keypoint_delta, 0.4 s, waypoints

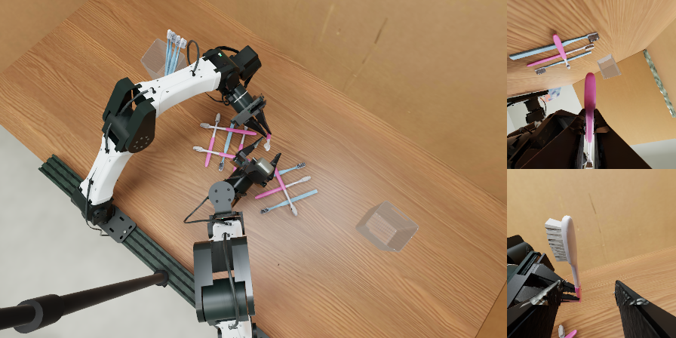R 45 766 257, 64 -4 77, 74 29 -61, 54. L 42 802 315, 63 41 -65, 77 -42 48, 11. Camera 946, 1 97 26, 100 -1 0

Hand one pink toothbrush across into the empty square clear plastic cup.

R503498513489497507499501506 L501501500492501492509491503
